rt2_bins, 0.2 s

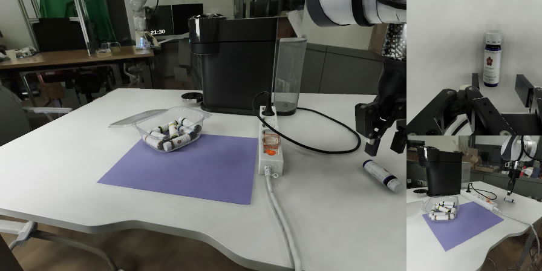R 533 -447 66, 0 -3 -100, -38 92 -2, 49. Camera 74 -239 306, 84 28 -46, 30 -95 -5

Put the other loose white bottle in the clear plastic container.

0 128 125 125 128 128 128 113
